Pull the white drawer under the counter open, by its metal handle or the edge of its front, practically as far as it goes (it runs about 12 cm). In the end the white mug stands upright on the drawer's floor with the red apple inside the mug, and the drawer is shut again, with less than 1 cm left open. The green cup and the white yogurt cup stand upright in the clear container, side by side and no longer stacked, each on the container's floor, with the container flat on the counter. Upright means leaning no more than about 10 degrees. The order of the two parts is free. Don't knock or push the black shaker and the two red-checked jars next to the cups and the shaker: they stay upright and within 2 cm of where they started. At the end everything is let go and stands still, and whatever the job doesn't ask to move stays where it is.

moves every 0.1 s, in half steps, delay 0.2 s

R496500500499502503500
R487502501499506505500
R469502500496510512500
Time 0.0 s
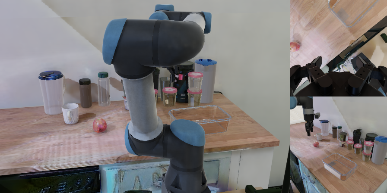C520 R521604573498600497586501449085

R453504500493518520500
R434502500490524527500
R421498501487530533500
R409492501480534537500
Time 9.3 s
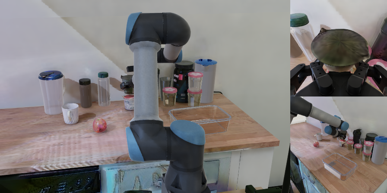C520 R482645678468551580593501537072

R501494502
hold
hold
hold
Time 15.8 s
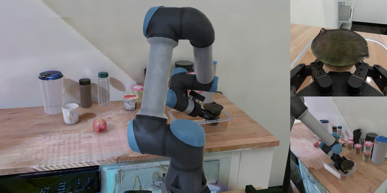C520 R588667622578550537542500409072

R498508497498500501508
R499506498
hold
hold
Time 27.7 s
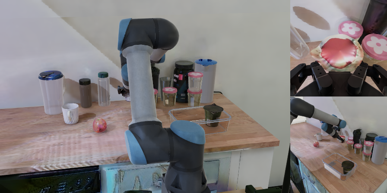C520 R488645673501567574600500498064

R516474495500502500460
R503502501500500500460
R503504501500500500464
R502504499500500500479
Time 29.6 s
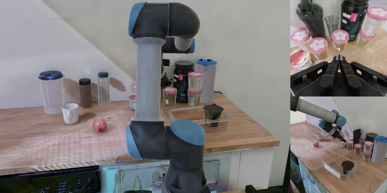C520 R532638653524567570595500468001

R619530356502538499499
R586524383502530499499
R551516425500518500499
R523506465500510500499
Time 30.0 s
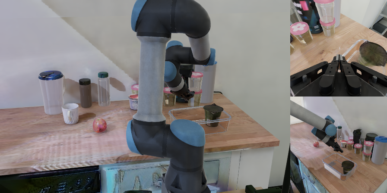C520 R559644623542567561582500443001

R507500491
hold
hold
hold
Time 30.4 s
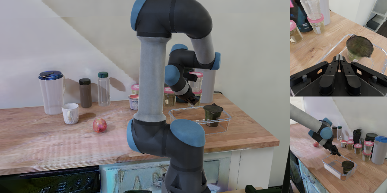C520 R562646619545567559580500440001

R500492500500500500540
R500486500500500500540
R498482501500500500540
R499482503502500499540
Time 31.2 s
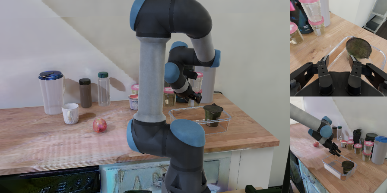C520 R562643619545567559580500440062

R500498500500500500511
hold
hold
R496498509
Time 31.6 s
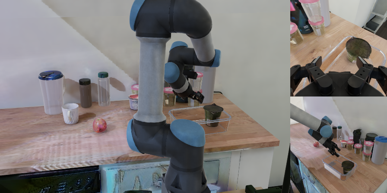C520 R562642619545567559580500440085

R485498530499500503500
R466498560
R441502589498498504500
R415508612497498502500
R389516625495496503500
R360526628
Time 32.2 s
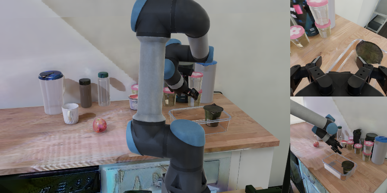C520 R553641633543568559580501440085

R334534623
R315544611498496501500
R304550592499496498500
R304554569501494497500
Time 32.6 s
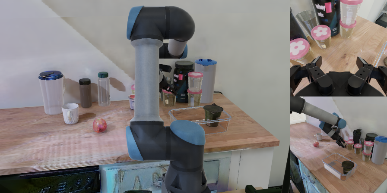C520 R526646655542569559581501442085

R315554546
R339550527501496497500
R374544512501496497500
R420532503
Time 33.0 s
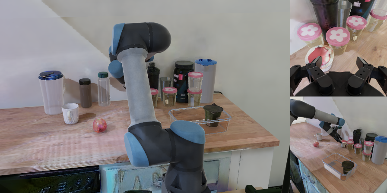C520 R493653666541568561583500444085

R465520500
R490510499
R499508498
R499508498
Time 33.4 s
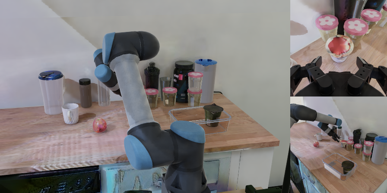C520 R483656667541567562584500445085

R499508498
R499508498
R500508500
R500504500
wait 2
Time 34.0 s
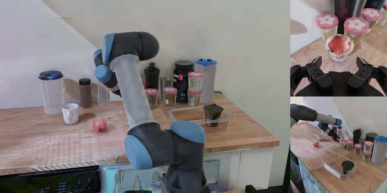C520 R483657666541567562584500445085

hold
R503508505510500494500
R508516509519500489500
R510522513524500486500
R510518513522500487500
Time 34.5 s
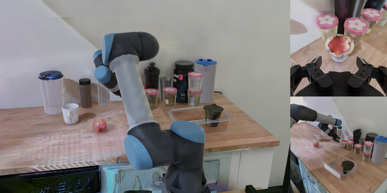C520 R483659667543563565584500445085

R509516515518500487500
R511518514516500488500
R512520516509500492500
R514520515507500496500
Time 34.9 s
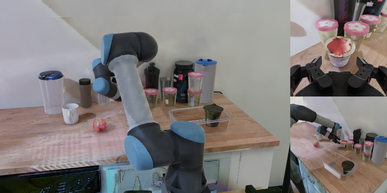C520 R485662670547552572583500445085

R516518519
R517516520
R517516520
R515516521
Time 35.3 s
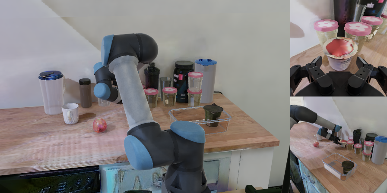C520 R487664673548547574583501445085

R513514518
R512512516
R510508513
R509508511
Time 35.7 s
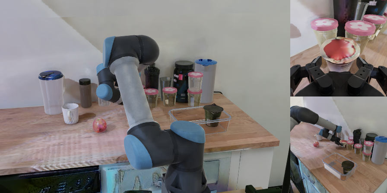C520 R489667676549547574583500445085

R507504508
R505504504
R502502503500500500460
R501502502500500500460
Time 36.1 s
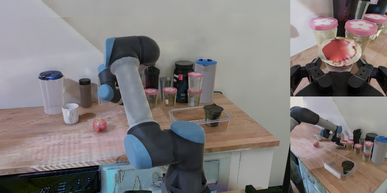C520 R490668678549547574583500445085

R501500502500500500460
R503500501499500498460
R502500499499500498460
R502502499500500500460
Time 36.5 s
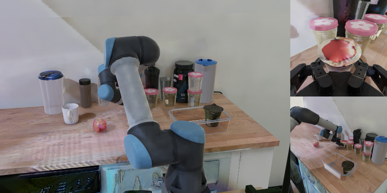C520 R490668678549547574583500445070

hold
hold
hold
hold
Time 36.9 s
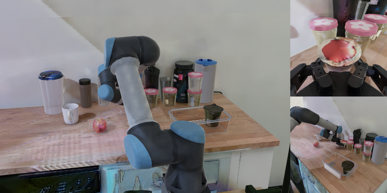C520 R491668678549547574583500445070

R496498493
R491496489
R489494486
R488488484
R486482480
R487472487
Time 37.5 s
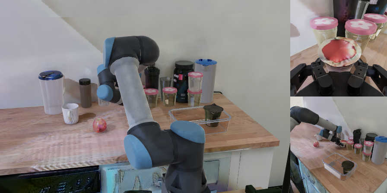C520 R489668676549547573583500445070

R491466493
R497462499
R498458501
R498466501
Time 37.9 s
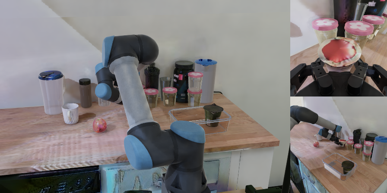C520 R488665674549548573583499445070

R497476502
R497486502
R498486504
R499486503
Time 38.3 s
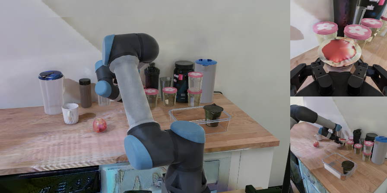C520 R488662674549548573583499445070

R499486503
R498490501
R498494501
R498496501
hold
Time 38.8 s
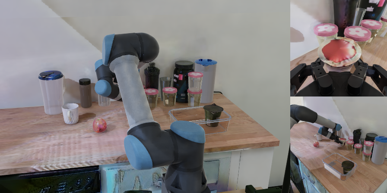C520 R488661674549547573583500445070

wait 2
R499448503
R499352503
R500310500
R501370497
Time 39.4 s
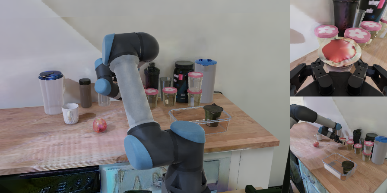C520 R488652675549547573583500445070

R501458497
hold
hold
hold
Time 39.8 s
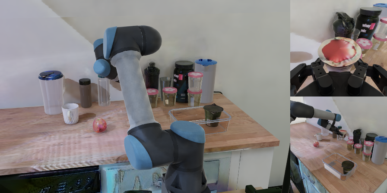C520 R488635674549547574583500445070

R507502500
R528502497
R562502491498502501490
R596502482
R623502472497504502490
R643504458497504502490
R655506444497506502490
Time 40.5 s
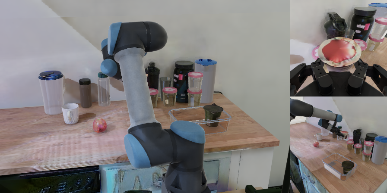C520 R502635672549548573583500444070

R660508425
R658512410500506500490
R652514392
R640518383500506500490
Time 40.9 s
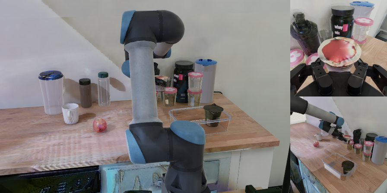C520 R530636660551549571581500441070

R623520375
R604524377502504499490
R584526380
R563524392502504496490
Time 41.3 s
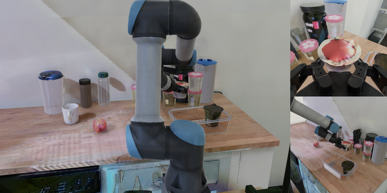C520 R553640638553549569579501439070

R547522407
R532518429
R518514456
R507508480
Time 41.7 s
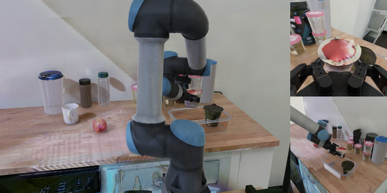C520 R562643621555547569578500437070

R500506493
R501504497
R501506497
R501506497
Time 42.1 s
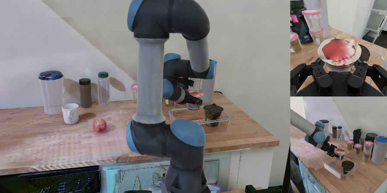C520 R563644618555547569578500437070

R499504498
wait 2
R500512500
R499524498
R499532498497500502490
R497532499
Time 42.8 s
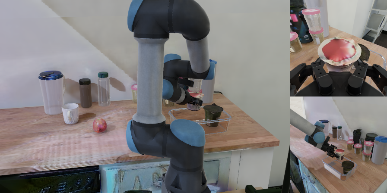C520 R563646618555547569578500438070

R497532499495502503490
R497532499
R499532498498500504490
R497530499
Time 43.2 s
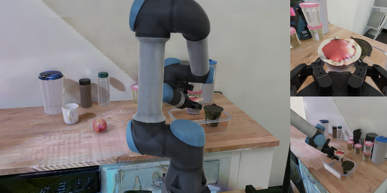C520 R563651618555550567578499437070

R497530499498500504490
R496532498
R497532499495500503490
R497532499
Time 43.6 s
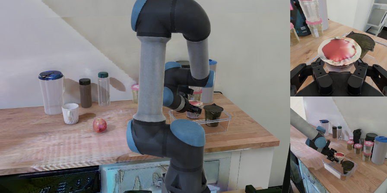C520 R563656618554551567578500437070

R498532501491500505490
R501532502491500508490
R502528503489500509490
R502524503492500507490
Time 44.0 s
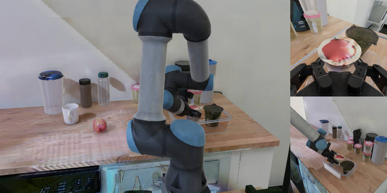C520 R562661617553554565578500437070

R502516503
R501514502
R501506502
R499504503
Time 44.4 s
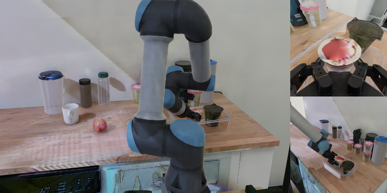C520 R563665618551559563578500437070

R499502503500500500516
R501502502500500500516
R500500500500500500516
R500500500500500500511
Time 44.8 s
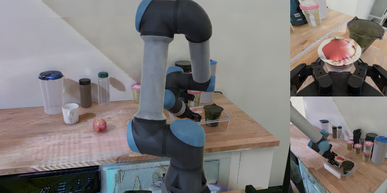C520 R563666618551559563578500437074

hold
hold
hold
hold
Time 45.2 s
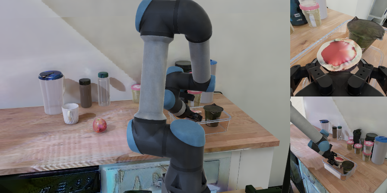C520 R562666618551559563578500437085

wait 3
R494494494
R489488486
R484482481
R483482480
R483480480
R485480479
R487478482
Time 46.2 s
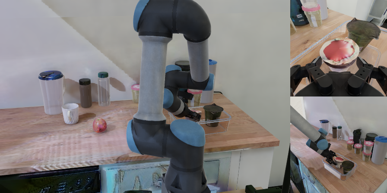C520 R560663615551559563578500437085

R488476484
R490472487
R492470491
R495468496
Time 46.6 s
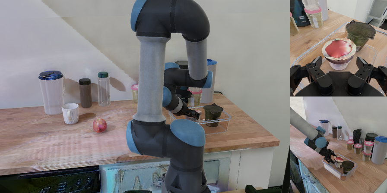C520 R558659612551559563578500437085

R497468499
R500466500
R501466502
R501464502501500502460
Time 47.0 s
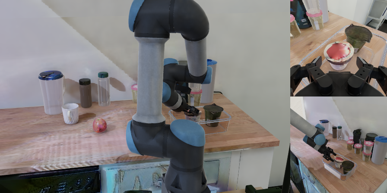C520 R557654611551559563578499437085

R499464503501500502460
R501466502500500500460
R501466502502500499460
R501466502502500499474
